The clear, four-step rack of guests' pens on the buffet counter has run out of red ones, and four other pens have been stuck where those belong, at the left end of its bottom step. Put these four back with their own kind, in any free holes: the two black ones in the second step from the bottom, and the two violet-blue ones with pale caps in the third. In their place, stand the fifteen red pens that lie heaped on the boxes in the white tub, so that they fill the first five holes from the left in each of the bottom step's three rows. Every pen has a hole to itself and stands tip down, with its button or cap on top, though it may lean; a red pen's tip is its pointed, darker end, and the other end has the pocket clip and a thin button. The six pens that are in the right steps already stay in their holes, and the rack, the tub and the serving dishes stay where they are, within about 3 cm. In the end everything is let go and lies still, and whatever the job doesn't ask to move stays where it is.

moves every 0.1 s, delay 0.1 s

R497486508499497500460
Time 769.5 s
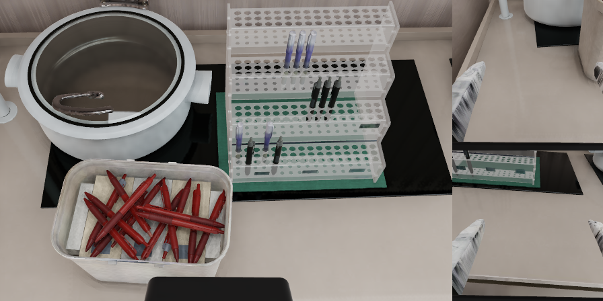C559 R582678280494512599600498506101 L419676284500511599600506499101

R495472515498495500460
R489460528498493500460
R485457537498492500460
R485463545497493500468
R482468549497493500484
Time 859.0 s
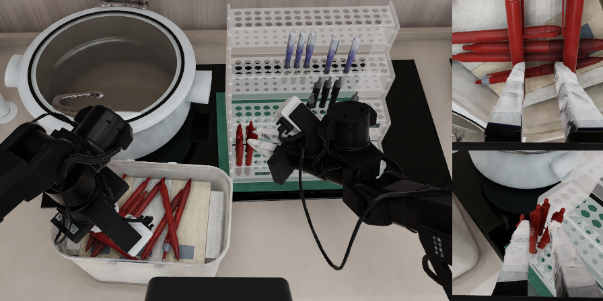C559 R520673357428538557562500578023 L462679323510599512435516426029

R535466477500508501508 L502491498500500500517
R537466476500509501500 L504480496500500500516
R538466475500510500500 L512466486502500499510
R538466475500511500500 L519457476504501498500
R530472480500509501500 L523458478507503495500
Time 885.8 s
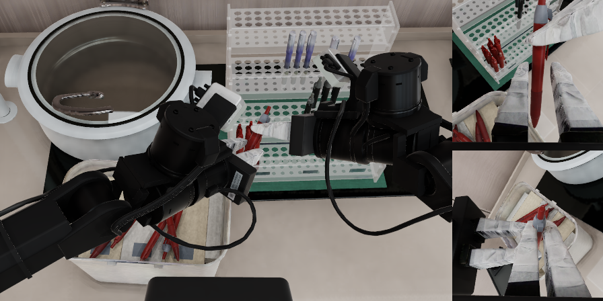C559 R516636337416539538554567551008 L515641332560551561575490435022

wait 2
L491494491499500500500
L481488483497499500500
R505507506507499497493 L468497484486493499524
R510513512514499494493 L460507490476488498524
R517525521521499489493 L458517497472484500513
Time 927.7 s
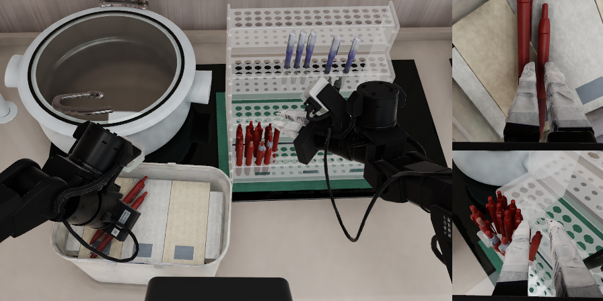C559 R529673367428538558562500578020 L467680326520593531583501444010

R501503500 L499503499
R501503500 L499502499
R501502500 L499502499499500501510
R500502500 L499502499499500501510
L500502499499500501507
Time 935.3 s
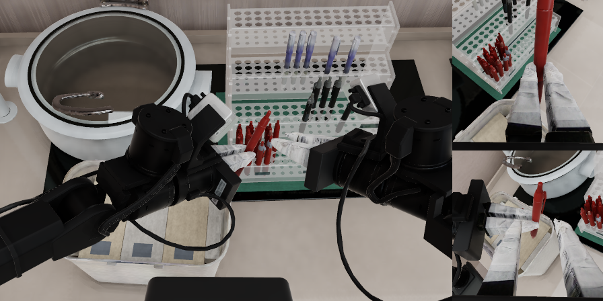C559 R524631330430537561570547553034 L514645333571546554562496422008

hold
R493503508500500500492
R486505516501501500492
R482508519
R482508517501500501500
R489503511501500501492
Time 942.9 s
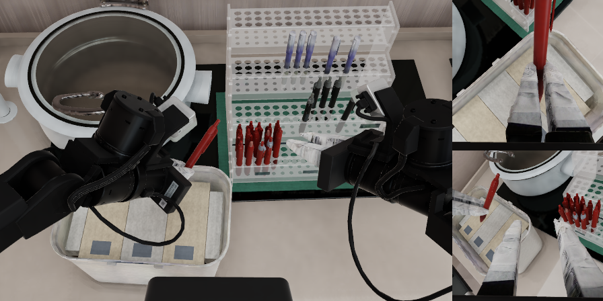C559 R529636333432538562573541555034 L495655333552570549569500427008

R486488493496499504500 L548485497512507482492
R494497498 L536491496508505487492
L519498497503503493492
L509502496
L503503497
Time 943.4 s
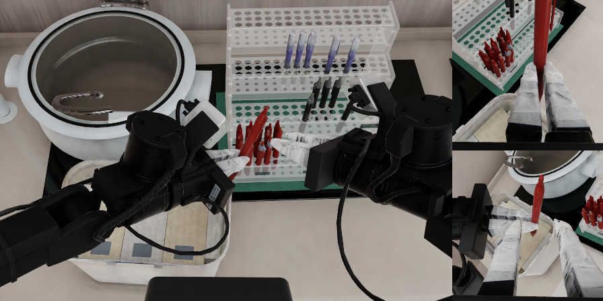C559 R524631330429537560570547554034 L512648332570546554563496422008

L503501498
L503500498
L503500498
L502500499
hold
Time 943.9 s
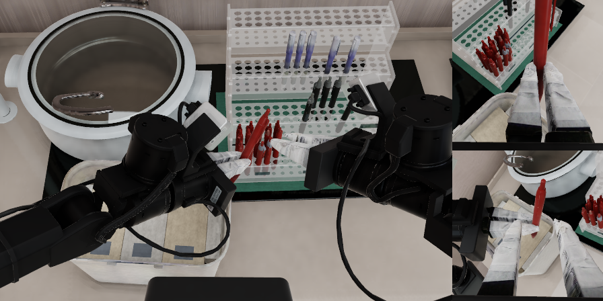C559 R524631330429537560570547554034 L513648332571546554562495422008

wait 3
R493503508500501500492
R487506517500501501492
R483509520
R483509519
R488504512501500501492
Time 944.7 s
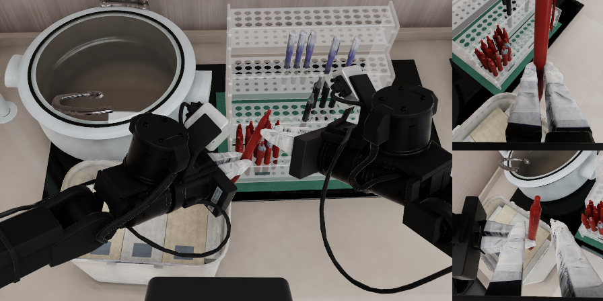C559 R521634335430538561571548552027 L513649332571546553562495422008

R494500506501500501492
R498499502501500501477
R499498500501499501481
R501498501501500500493
R501498501501501500493
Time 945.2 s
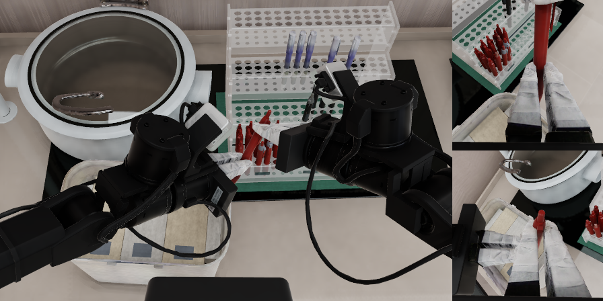C559 R517636338429537560570548553008 L513649332571547553562495422008

R501498501500501500493
L500500500501500500515
R501498501 L500500500501500500515
L500500500500500500512
hold
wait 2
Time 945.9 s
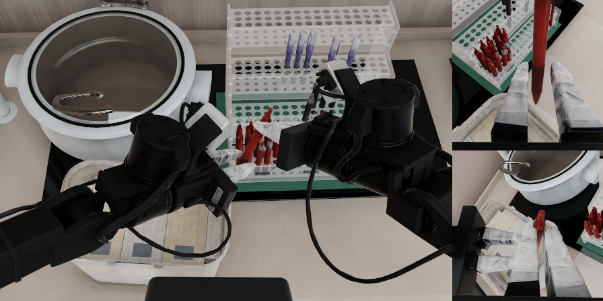C559 R517635338430537561570548552008 L513649332571546553562495422022

hold
L489494493499499501500
L479489486
R507507506504497497493 L463491486490491504540
R515515512508495493493 L452496490481484507540
R528527522512493488493 L450500495478479509534
R534534526515491485493 L450503500478476511515
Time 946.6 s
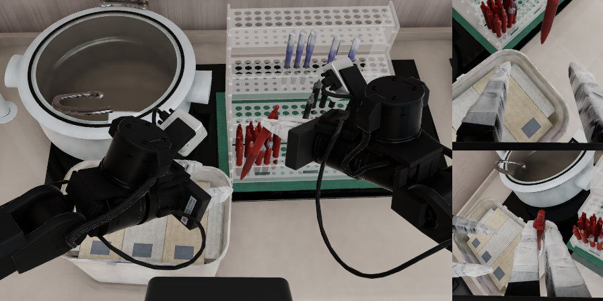C559 R521637341428536560570538561008 L499650326558564551573487433059

R538540531516492485493 L452509502479476512506
R536542530515491485493 L455513503480476513500
R522544528511493489493 L466514504485481511500
R508545526507496493493 L477511505489487508500
R495540518503497496493 L488508505494493504500
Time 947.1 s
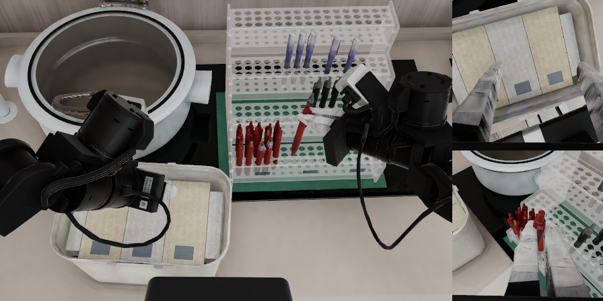C559 R536652354428537559565505576008 L480652325528585544593486466069

R490533512 L495505505498497502500
R492518505 L498502504
R495507500 L499501502
R498501499 L499501502
L498501502
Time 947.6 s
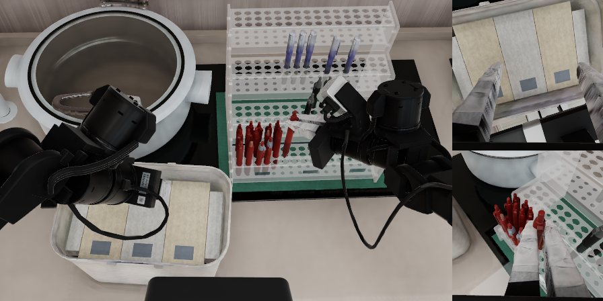C559 R533664359428538558563501578008 L477654325523588541595488472069

L498501502
L499500501
hold
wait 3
R498503500
R495506501
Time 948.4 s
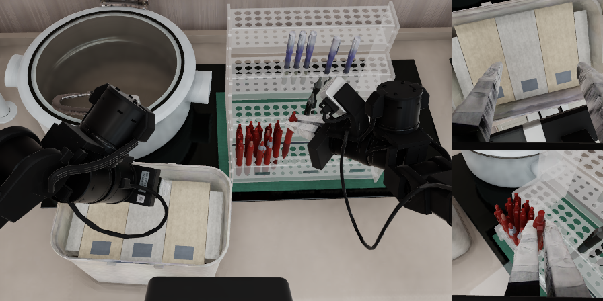C559 R533664359428538558563501578008 L477654326522588541595489472069

R494508501
R494508501
R497510500
R498509500
R500511500
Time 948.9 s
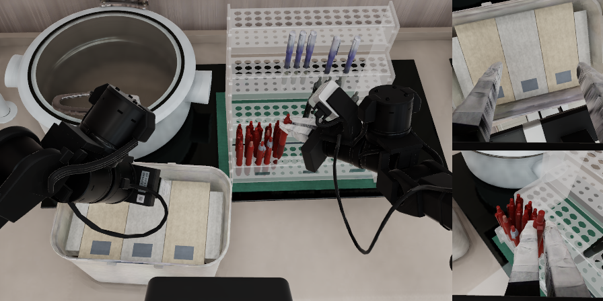C559 R531666359427537558562500578008 L477654326522588541595489472069

R500512501
R500514500
R500515500
R500514501
R499514503
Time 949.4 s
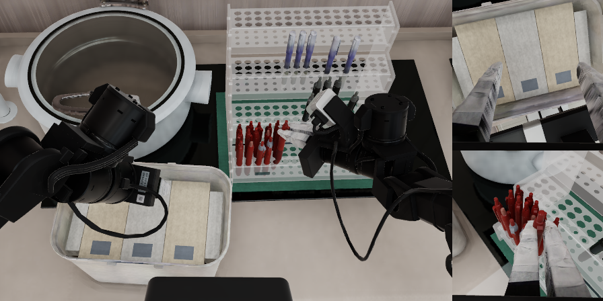C559 R530671359427537558562500578008 L477654326522588541595489472069

R499510503
R499507502
R500504501500500500514
R500502500500500500514
R500502500499500500511
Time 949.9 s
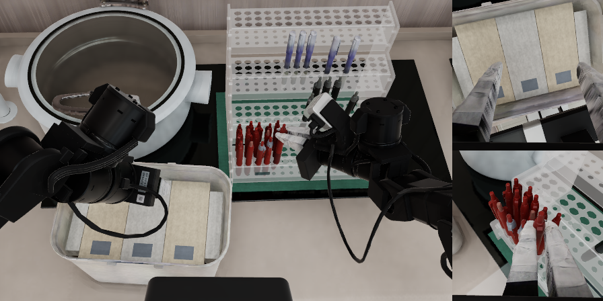C559 R530674360427537558562500578010 L477654326522588541595489472069

hold
hold
hold
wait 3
R509491493
R517482487
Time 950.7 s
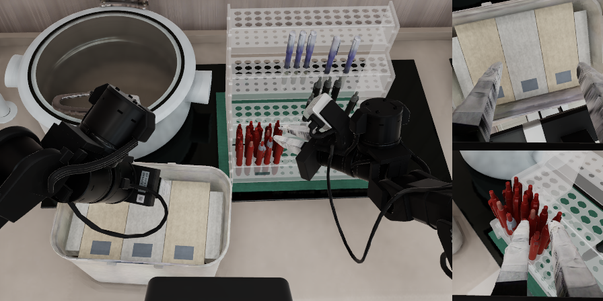C559 R530675360427538557562501578021 L477654326522588541595489472069

R523468478501505500513
R525459473502509499513
R523455467501511500523
R521454465501513501517
R516463470502510501530
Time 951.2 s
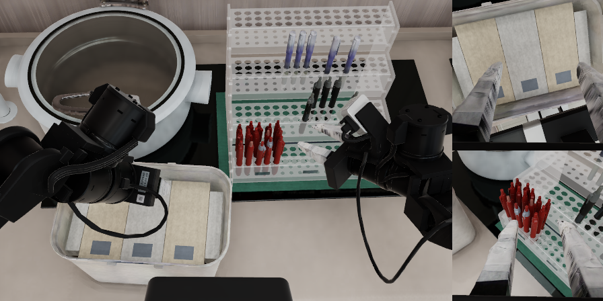C559 R540660349436539566572501569044 L477654326522588541595489472069

R511471475502506501522
R506487487500503500512
R502497494
hold
hold
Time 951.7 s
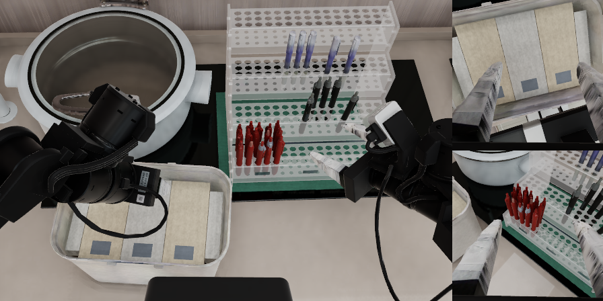C559 R544650341441537572577501563070 L477654326522588541595489472069

hold
hold
hold
hold
hold
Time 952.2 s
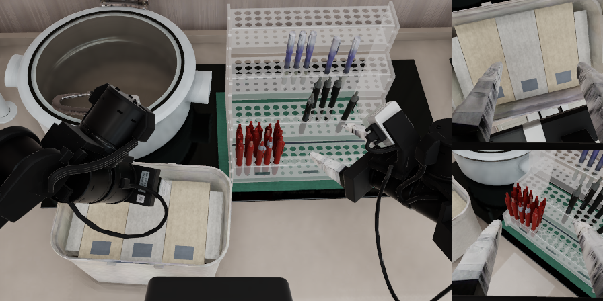C559 R544650341441537572577501563070 L477654326522588541595489472069

hold
hold
hold
hold
hold
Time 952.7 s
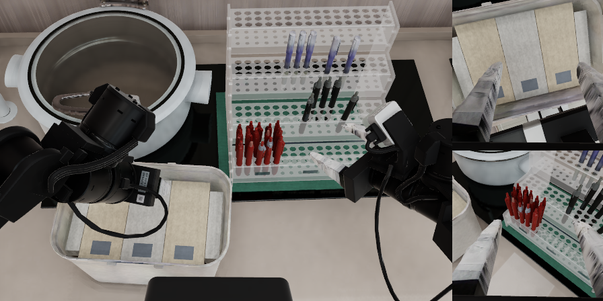C559 R544650341441537572577501563070 L477654326522588541595489472069

hold
hold
hold
hold
hold
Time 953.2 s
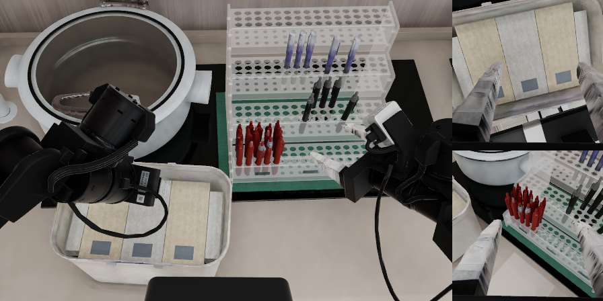C559 R544650341441537572577501563070 L477654326522588541595489472069

done
